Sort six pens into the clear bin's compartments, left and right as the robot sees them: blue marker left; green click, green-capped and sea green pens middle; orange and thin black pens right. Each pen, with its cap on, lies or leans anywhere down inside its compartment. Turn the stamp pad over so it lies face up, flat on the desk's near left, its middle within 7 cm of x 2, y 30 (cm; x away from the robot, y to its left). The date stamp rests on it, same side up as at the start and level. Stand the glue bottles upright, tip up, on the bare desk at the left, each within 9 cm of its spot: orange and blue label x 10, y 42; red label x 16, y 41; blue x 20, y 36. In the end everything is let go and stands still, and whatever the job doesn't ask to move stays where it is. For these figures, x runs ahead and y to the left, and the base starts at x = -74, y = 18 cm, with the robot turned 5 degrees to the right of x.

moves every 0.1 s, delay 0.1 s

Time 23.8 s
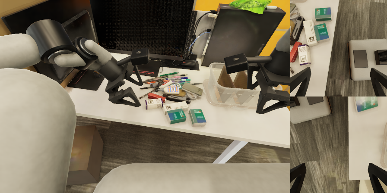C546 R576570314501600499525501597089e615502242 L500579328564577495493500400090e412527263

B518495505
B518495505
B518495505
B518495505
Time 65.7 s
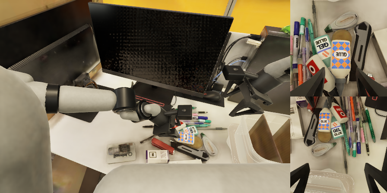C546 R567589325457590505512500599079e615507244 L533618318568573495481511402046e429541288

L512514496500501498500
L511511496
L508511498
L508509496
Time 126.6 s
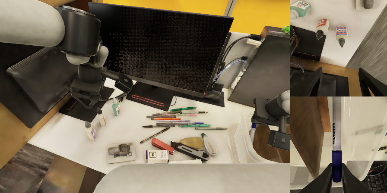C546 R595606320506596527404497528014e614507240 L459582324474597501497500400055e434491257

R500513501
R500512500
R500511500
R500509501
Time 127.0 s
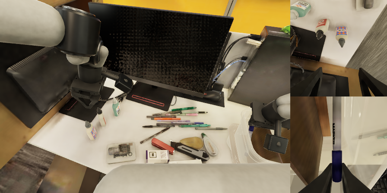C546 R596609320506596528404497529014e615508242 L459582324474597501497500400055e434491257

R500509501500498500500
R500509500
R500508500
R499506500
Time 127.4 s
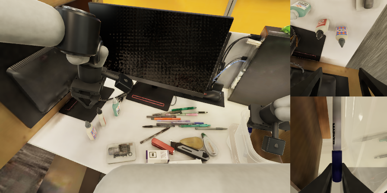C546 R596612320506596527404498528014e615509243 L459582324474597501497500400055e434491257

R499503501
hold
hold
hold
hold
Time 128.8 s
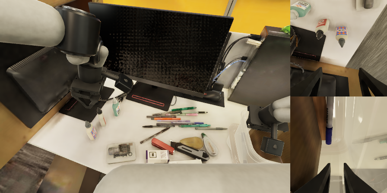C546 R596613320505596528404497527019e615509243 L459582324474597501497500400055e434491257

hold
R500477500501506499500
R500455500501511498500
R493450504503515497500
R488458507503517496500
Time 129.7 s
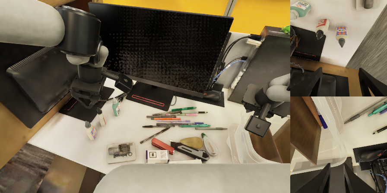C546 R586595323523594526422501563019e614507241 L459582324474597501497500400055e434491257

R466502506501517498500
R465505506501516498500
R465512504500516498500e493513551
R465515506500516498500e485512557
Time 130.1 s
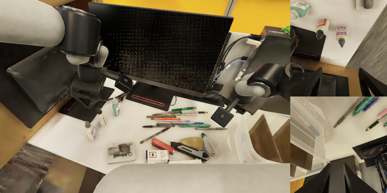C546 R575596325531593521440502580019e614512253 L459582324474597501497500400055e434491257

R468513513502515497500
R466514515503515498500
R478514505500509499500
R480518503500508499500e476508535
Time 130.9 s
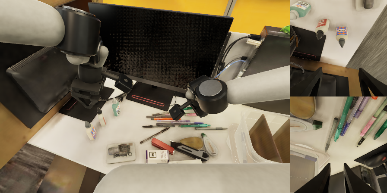C546 R556610332543590512474500597019e597524289 L459582324474597501497500400055e434491257

R482525504499511499500
R487522500499508499500e475511518
R494519499500506499500e481508512
R497515500501504499500
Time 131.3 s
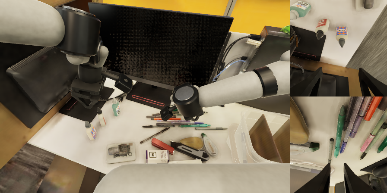C546 R551620333545589504488501599019e587531298 L459582324474597501497500400055e434491257

R497511502500504500500
R498511501500503500500
R498508501501503500500
R498508501
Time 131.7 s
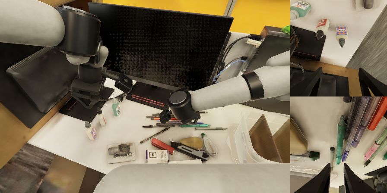C546 R551625333547588502493501600019e584535300 L459582324474597501497500400055e434491257

R498508501500502500500
R499507501500503500500e494503503
R498506502e494502503
R498502502
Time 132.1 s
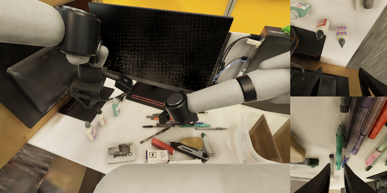C546 R550628333547588501496501600019e582537301 L459582324474597501497500400055e434491257

hold
hold
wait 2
R500504501
R500509500501501500500
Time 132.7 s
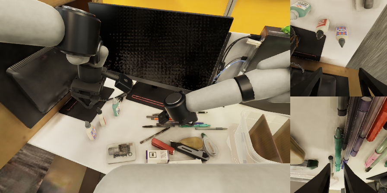C546 R550628334547588501496500600019e581538301 L459582324474597501497500400055e434491257

R500511499
R499510499
R499505500
R499505499
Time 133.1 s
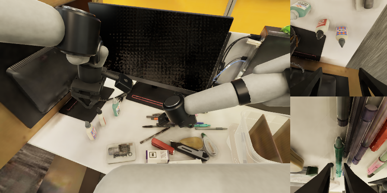C546 R550632333547588501497501600019e581541302 L459582324474597501497500400055e434491257

R499506500
R499508500
R499506501
R499503501
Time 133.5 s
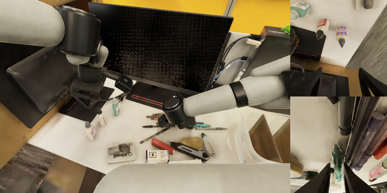C546 R550634333547588500498501600019e581542302 L459582324474597501497500400055e434491257

hold
hold
hold
R499501501500500501495
R499501500500500501495
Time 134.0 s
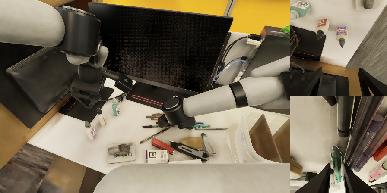C546 R550634333547588501498500600017e581543302 L459582324474597501497500400055e434491257

R500501499500500500493
R500500499500500500494
R500500499499500500495
R501500499499500500495
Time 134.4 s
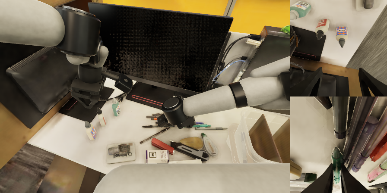C546 R550634334546589501498500600010e581543302 L459582324474597501497500400055e434491257

R501500499500500500495
R500500499500500500495
R500489499500500500506
R500478499
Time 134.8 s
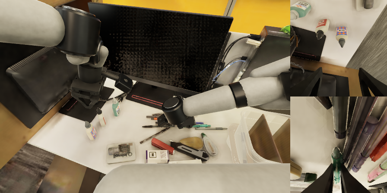C546 R550634333546589501498500600010e581542302 L459582324474597501497500400055e434491257

R501469502
R502468503
R502481501
R501493501
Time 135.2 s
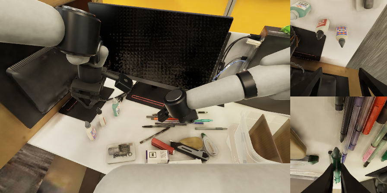C546 R549624334546589503496499600010e582535301 L459582324474597501497500400055e434491257

R502499499
R502499498
R501499498
hold
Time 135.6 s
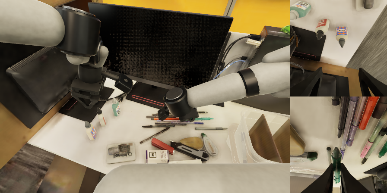C546 R549623335546589503496499600010e582534301 L459582324474597501497500400055e434491257

hold
hold
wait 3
R502487495500495506500
R503473490501490512500
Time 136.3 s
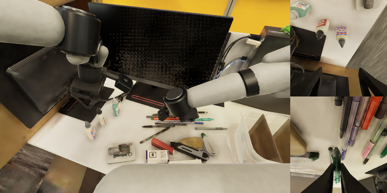C546 R549623333545589502496500600010e584533299 L459582324474597501497500400055e434491257

R506464494503488514500
R510465495503489514500
R509466493502489514500
R509466491502489514500
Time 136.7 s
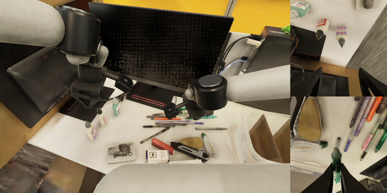C546 R550610328525597508479497598010e601524285 L459582324474597501497500400055e434491257

R512467490502488513500
R516468489502488512500e521465436
R526472486500487510500e511463430
R531470487501485508500
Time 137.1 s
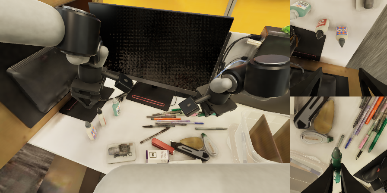C546 R555596321502599510459492591010e612512259 L459582324474597501497500400055e434491257

R536478489500487504500
R537487489500489500500
R537491490499489498500
R537492489499489498500
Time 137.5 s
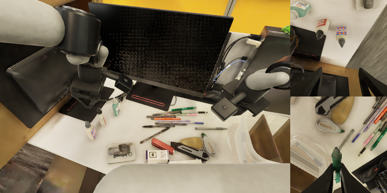C546 R565590315496600508445491583010e613505240 L459582324474597501497500400055e434491257

R539492491499489497500
R539492490499489497500
R525495495500493497500
R525496494500494497500
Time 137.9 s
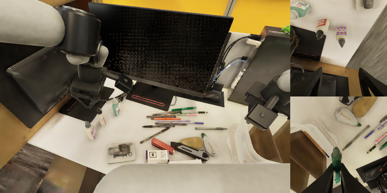C546 R579587310497600504433495574010e611503231 L459582324474597501497500400055e434491257

R529494490499489497500
R540493489499489497500
R527495495500494498500
R523496494499493498500
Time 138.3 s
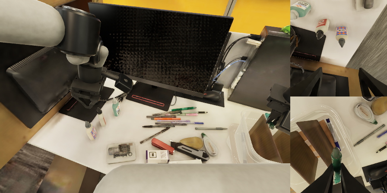C546 R590586306500600502424499565010e610502227 L459582324474597501497500400055e434491257

R527495490498488498500
R537495490499488498500
R524497493499493499500
R519508492498492499500
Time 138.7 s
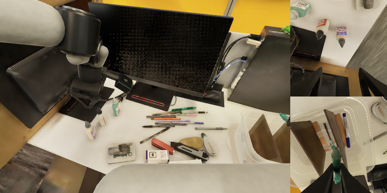C546 R602583302503600500416502554010e610502226 L459582324474597501497500400055e434491257

R523517490497487500500
R525518491497489500500
R512526494497491501500
R501534497497491503500
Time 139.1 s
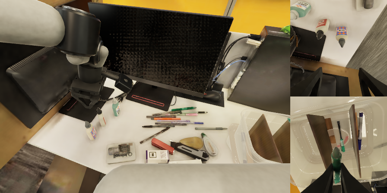C546 R610589300504600499409504542010e610502228 L459582324474597501497500400055e434491257

R499539496496492504500
R501524498498495502500
R500523500498496501500
R501527501499495502500
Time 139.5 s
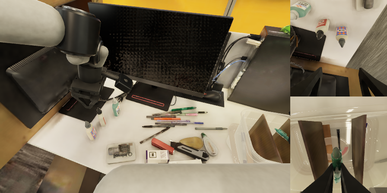C546 R610601298501600496405502532010e613505235 L459582324474597501497500400055e434491257

R500530498498495502500
R500524497498497502500
R500515501499498501500
R501513500
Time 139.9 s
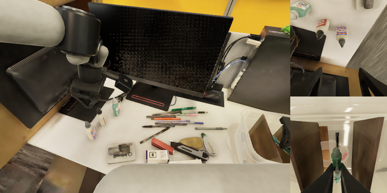C546 R609610298499600494404500527010e614507240 L459582324474597501497500400055e434491257

R501513499
R501512499
R501511499
R501510500
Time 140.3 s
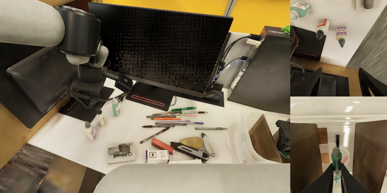C546 R609614299499600494404501527010e615508242 L459582324474597501497500400055e434491257

R501510499
R501509499
R500508499
R501505499
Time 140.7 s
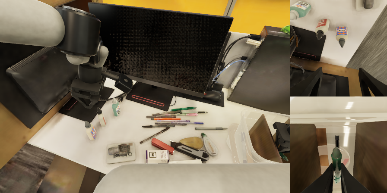C546 R609617299499600494404501527010e615509243 L459582324474597501497500400055e434491257

R501503499
R502502499
R501502499
R501502500
R501502500
hold
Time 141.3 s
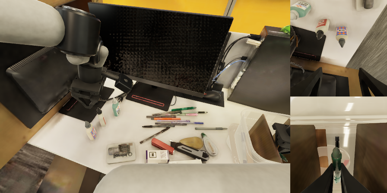C546 R609617298499600494404501527010e615510244 L459582324474597501497500400055e434491257

hold
hold
hold
R500500499500499500514
R500500500500499500505
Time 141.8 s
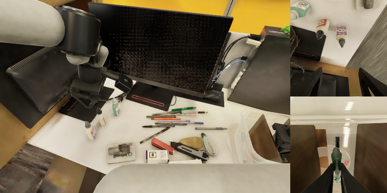C546 R610618298499600494404501527012e615510244 L459582324474597501497500400055e434491257

hold
hold
hold
hold
